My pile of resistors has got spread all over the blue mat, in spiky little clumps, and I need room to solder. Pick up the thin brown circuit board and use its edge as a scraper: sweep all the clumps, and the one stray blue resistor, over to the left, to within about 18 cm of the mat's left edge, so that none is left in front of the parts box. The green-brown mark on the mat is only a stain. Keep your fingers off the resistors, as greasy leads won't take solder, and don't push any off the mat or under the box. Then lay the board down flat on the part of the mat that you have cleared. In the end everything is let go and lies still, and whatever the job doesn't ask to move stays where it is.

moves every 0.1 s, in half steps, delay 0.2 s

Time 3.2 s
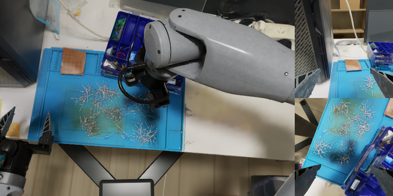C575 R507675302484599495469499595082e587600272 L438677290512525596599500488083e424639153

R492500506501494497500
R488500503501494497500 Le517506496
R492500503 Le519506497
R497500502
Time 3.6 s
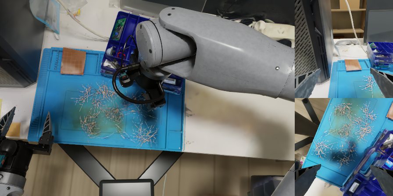C575 R505676302486599495466500594082e584598274 L438678289512525596599500487083e425639153

R501500504
R501500504
R501500504
hold
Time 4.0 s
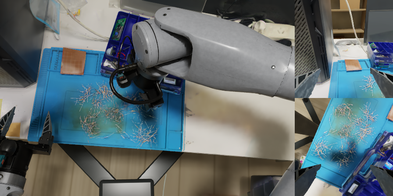C575 R505676302486599495465500594082e583598274 L438677290512525596599500488083e426639152

hold
hold
hold
hold
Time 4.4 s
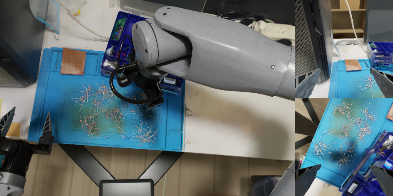C575 R505676303487599495465500594082e581597276 L438677290512525596599500488083e426639152

R475504512502486496500
R451508524504474495500
R435510529507468496500
R435512529508468494500
R434516528507468493500
R435518525506468494500
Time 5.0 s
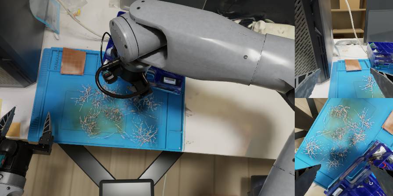C575 R494677309491600498447497585082e570596280 L438677290512525596599500488083e426639152

R435520525506468494500
R436522526506468494500
R436526526507466496500
R437528525508468494500e415502507
